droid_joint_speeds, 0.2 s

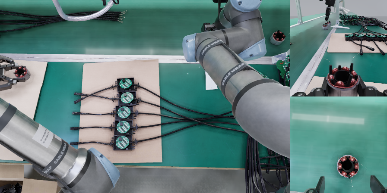R joints -79 -115 -106 -34 89 6, 656 -244 71, 26 2 -97, 9 -100 0, 74. L joints -32 -141 -75 -126 54 169, 494 477 49, 9 -96 -26, -100 -9 0, 47. Camera 78 -7 973, 34 3 -94, 2 -100 -2

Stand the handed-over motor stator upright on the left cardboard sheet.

[0.00, 0.00, -0.01, 0.01, 0.00, 0.00, 0.16, 0.00, -0.04, 0.00, 0.05, 0.00, 0.00, 0.93]
